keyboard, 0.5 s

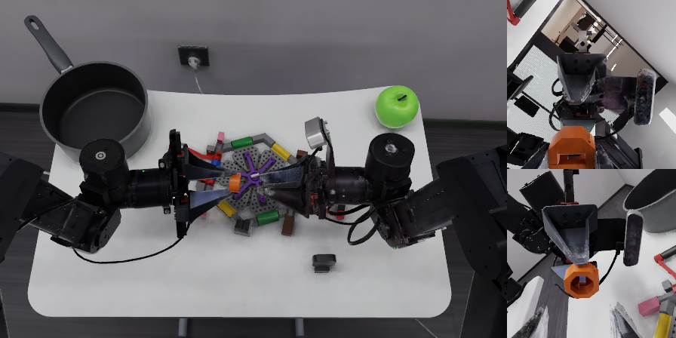R 32 689 295, -100 7 4, 8 66 75, 41. L -28 691 298, 99 7 12, -2 -75 66, 28. Camera 841, 1 91 42, 100 -2 0

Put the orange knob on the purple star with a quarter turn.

R> a21 f2 w2 e2 j4 L> w1 x28
